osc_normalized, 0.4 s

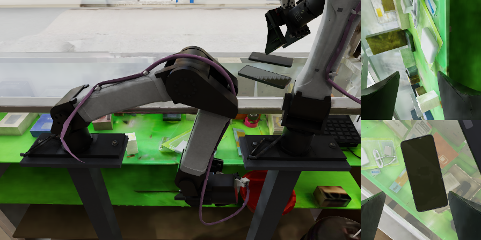R 335 -281 365, 52 46 -72, 64 -77 -3, 87. L 117 -36 76, 89 -24 -39, -36 13 -92, 53. Camera -415 -5 661, 78 3 -62, 3 -100 -1

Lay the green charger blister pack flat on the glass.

[0.000, 0.000, 0.000, 0.000, 0.000, 0.000, -1.00, 0.022, -0.050, -0.037, -0.007, 0.010, 0.030, -0.21]
